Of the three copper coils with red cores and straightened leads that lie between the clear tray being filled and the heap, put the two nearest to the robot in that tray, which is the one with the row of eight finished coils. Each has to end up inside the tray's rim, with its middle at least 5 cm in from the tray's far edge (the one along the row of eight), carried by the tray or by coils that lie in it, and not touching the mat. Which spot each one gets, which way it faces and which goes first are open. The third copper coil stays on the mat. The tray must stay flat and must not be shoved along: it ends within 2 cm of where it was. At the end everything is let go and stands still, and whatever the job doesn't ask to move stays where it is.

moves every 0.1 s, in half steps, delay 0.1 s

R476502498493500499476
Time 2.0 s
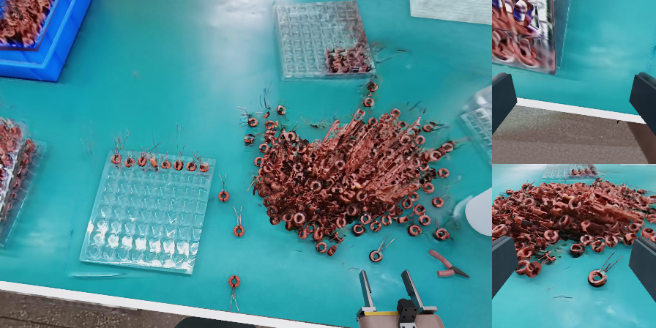C568 R570667259498538592600503501070e581642109 L364665282498600502600502503078e358646221

R453502497486502501476
R436500499482502503492 L499496502
R432500497480502502500
R440498500483504501500e399522527
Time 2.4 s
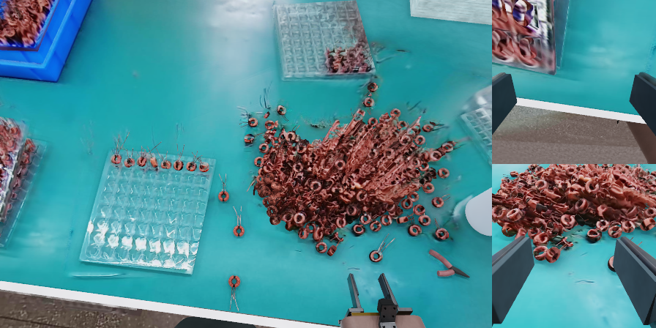C568 R557669257499551586600503500055e566646112 L364665282498600502600502503078e358646221

R439498501485504503500e399518530
R433500499482502503500
R432500497483502501500
R430502499482506506500e340466535
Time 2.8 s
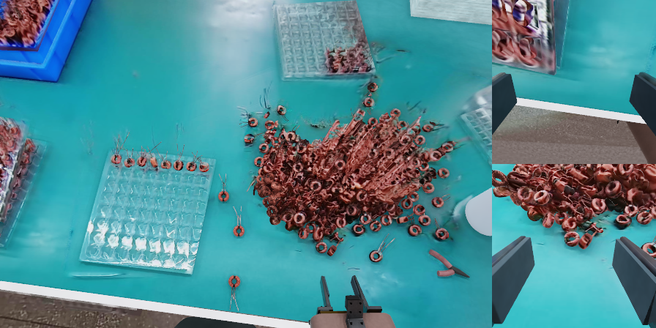C568 R544670256499562578600502499055e543647119 L364665282498600502600502503078e358646221

R429504498479504503500e412492543
R432500497479504503500
R432502497482500500500
R429502501483500499500e513538566
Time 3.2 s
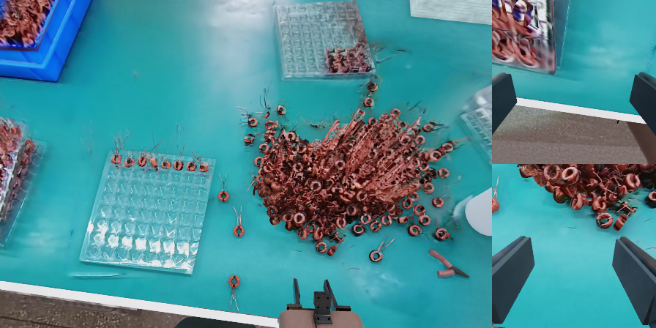C568 R532671255500573569600503497055e531648127 L364665282498600502600502503078e358646221

R432504500482500500500e512538573
R432504503483498499500
R429506501482500500500
R430508499482500500500e506528589
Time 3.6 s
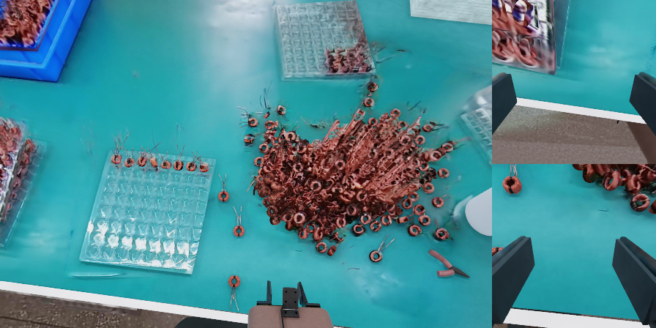C568 R516674253501583555600502495055e532654143 L364665282498600502600502503078e358646221

R432510500482498500500e511526596
R433510502482498500500
R442510504484500500500
R463504503492500501500e512510560
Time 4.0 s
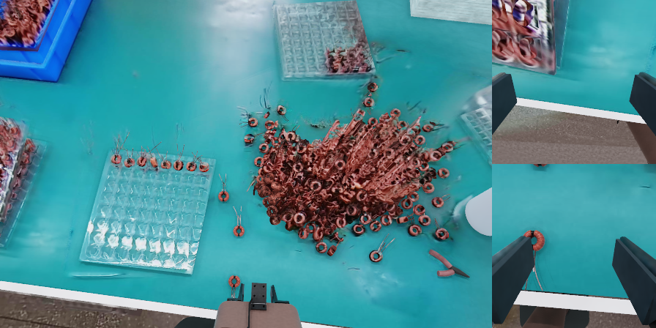C568 R504677252502590544600501494055e533657157 L364665282498600502600502503078e358646221

R472504502494498500500e516510550
R472508502493498499500
R472508502492500501500
R475506502493500502500e510504545
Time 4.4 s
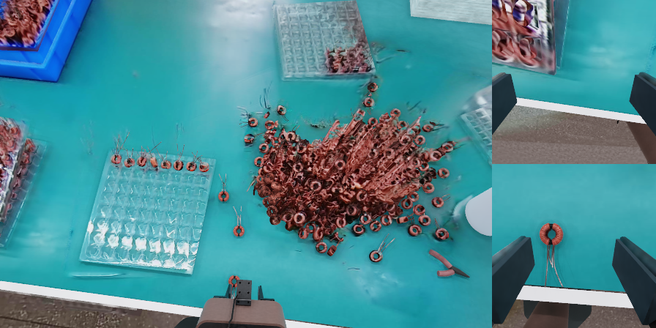C568 R499680252502592539600500494055e534659166 L364665282498600502600502503078e358646221

R482502503e529510550
R488500505498498499500
R486502504497500500500
R486504501496500502500e516502540
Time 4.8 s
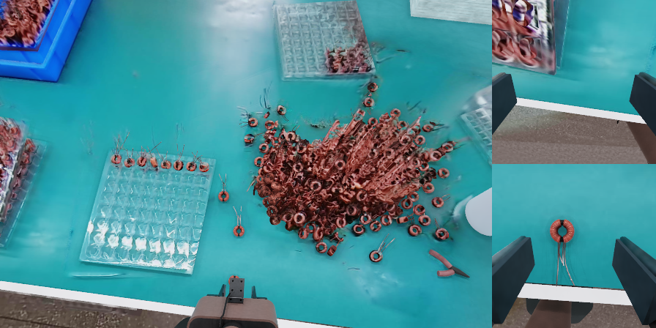C568 R497681252502593536600500494055e537659172 L364665282498600502600502503078e358646221

R483502501496500502500e526504550
R485502503497498500500
R489500504
R495496503e503500515
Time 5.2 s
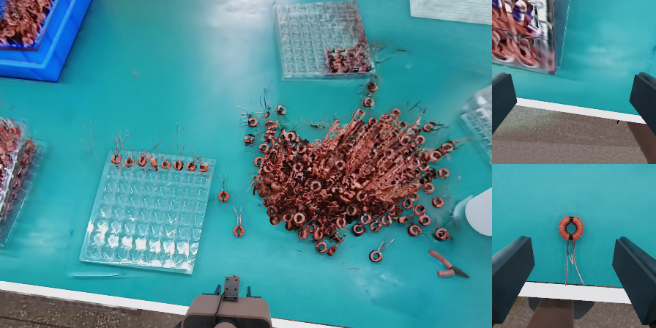C568 R495682252503594534600499494055e539660177 L364665282498600502600502503078e358646221

R496496502e504500514
R495496503
R496496505
R496496505
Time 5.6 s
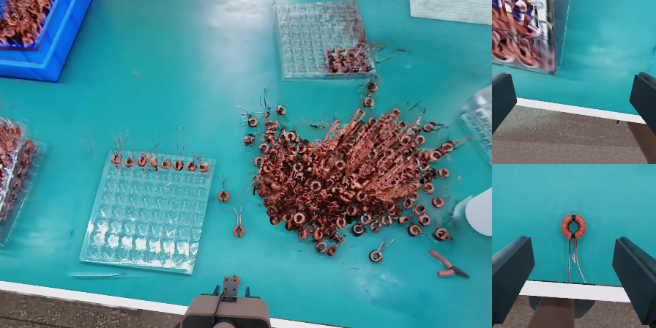C568 R495682252502594535600500494055e540660179 L364665282498600502600502503078e358646221

R497498500
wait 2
R498518512
R500534518498502499500
R500524513e530504530
R502522510e539506535
R504526514501500498500
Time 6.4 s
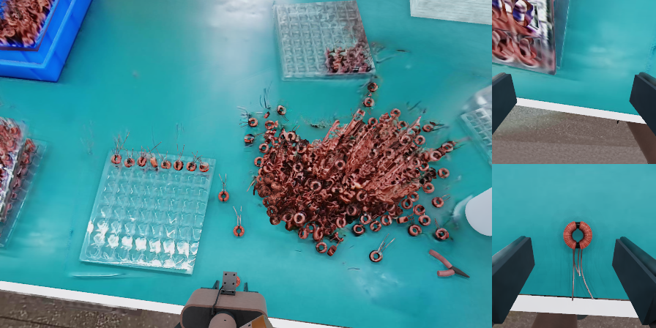C568 R495687255502594534600500493055e543660181 L364665282498600502600502503078e358646221

R502524510
R502520507e526502522
R500514506e530500530
R502510504
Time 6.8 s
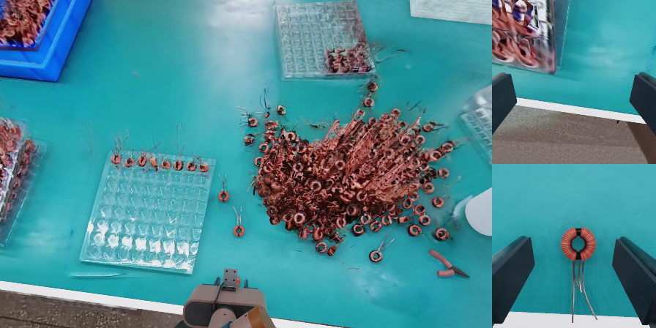C568 R495691256503594534600500492055e547661184 L364665282498600502600502503078e358646221

R500510506
R502514504
R502514504e523500522
R502512504e527498527
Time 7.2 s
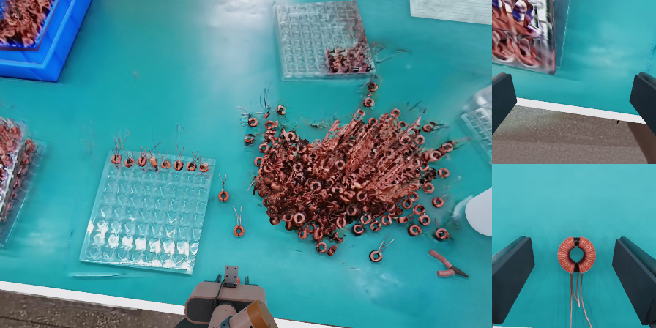C568 R495694257502594534600500492055e550661186 L364665282498600502600502503078e358646221

R503506505500500500464
R502502501500500500464
R500500500500500500484
R500500500500500500495
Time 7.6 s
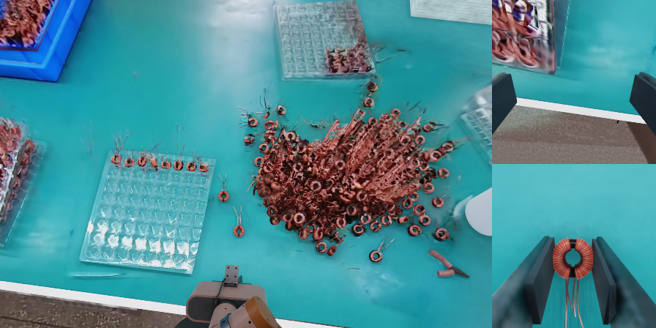C568 R495694258503594534600500492024e552661189 L364665282498600502600502503078e358646221

hold
hold
R500500500500500500506
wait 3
R500478500
R499456502
R479444522
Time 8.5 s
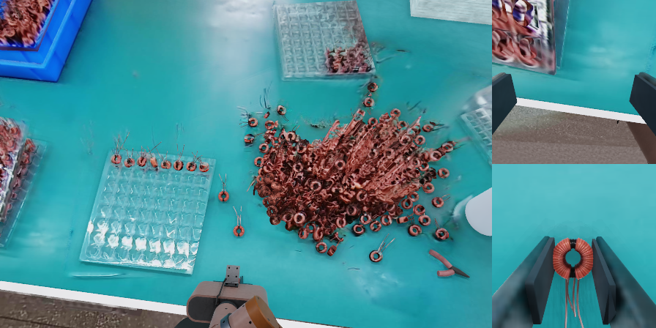C568 R495689258503594533600499492024e550658194 L364665282498600502600502503078e358646221

R458440541e464468574
R450460550e467464577
R451480555
R450490550
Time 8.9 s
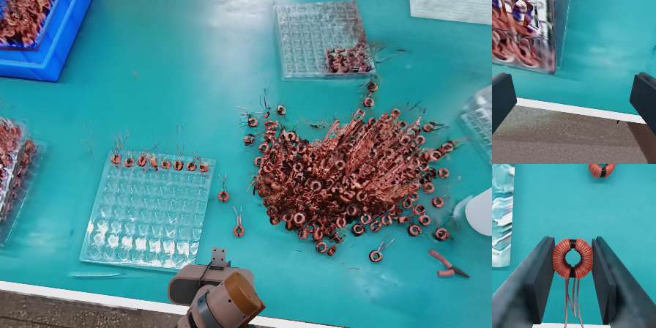C568 R485682268503594534600499492024e543653205 L364665282498600502600502503078e358646221

R449494548500502500500
R450498550e475460558
R452498548e484458562
R452502551
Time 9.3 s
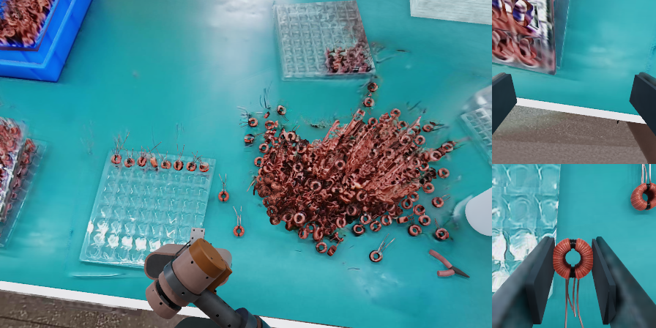C568 R475682279503594534600500491024e536646214 L364665282498600502600502503078e358646221

R453506547
R458506541
R474502525e498468543
R485510518
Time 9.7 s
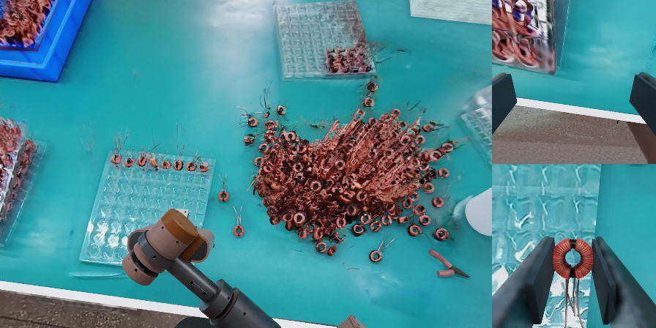C568 R467684286503594533600500491024e533639221 L364665282498600502600502503078e358646221

R485518518
R487518515e504478529
R491514514
R492510509
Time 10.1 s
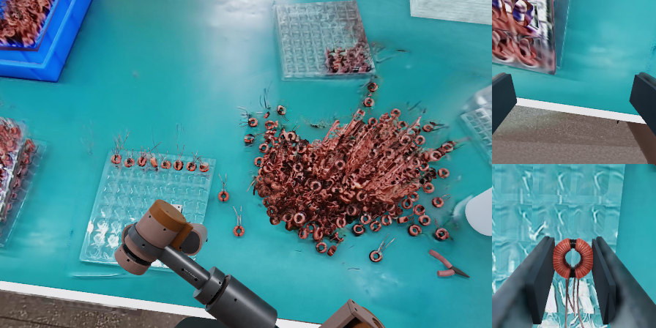C568 R465687288503594533600500491024e534636226 L364665282498600502600502503078e358646221

R496510505
R499512502
R500514500
R500514500e506496508
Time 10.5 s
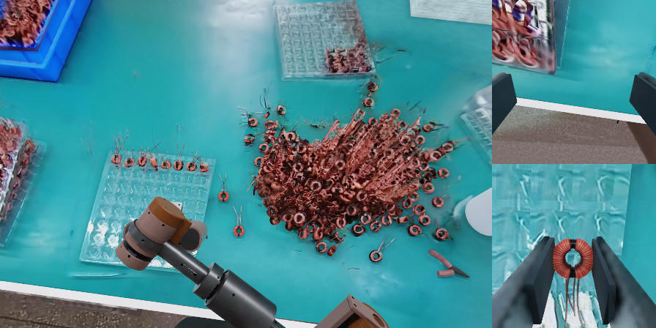C568 R465689290503594534600500491024e534635227 L364665282498600502600502503078e358646221

R500514500e508496509
R501510498
hold
hold
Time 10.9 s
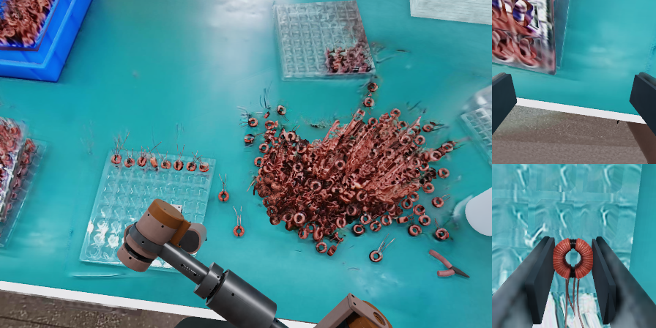C568 R464691289503594533600500491024e534635227 L364665282498600502600502503078e358646221

hold
hold
R500500500501502498520
R500500500501502498520
R502500501500500500506
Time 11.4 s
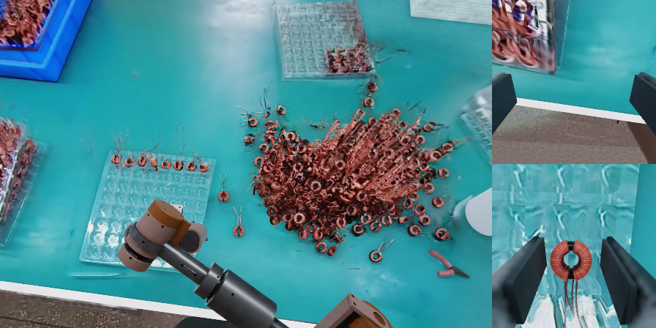C568 R465691289504594534600500490044e534635228 L364665282498600502600502503078e358646221

hold
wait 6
R501480498
R503460500
R527456496500498500510
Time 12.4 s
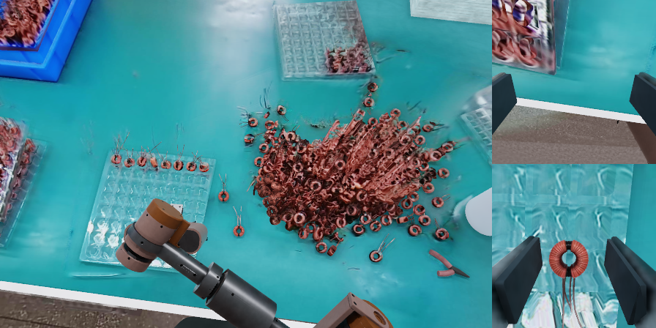C568 R466686288504594534600499491047e538635229 L364665282498600502600502503078e358646221

R552458491500496500510
R567478488502496501500
R571496489502496501500
R561504489
